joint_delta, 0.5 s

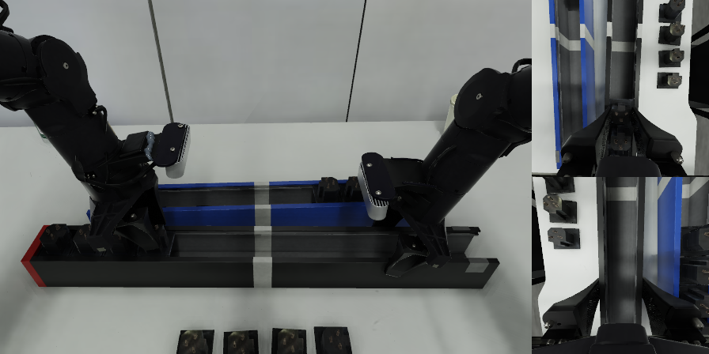R joints 12 107 -62 22 48 -92, 315 -171 51, -2 29 -96, 100 0 -2, 62. L joints -18 105 -69 -19 55 83, 320 139 84, -1 -28 -96, -100 1 1, 31. Camera 8 -5 435, 76 -1 -65, -1 -100 0

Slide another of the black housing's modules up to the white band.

R499500501502500498489 L439533468507490437490
